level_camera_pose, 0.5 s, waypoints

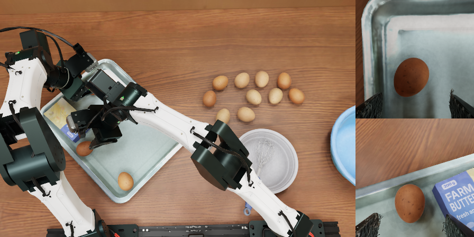R -256 814 236, -67 67 -31, -43 -1 90, 54. L -289 817 400, 30 92 26, 68 -2 -74, 61. Camera 898, -1 94 34, 100 1 0
R436703309433567469457499590054 L428704350530592526568498426061

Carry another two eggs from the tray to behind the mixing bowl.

R434706307433566467457501590054 L428706352533590527566499425062
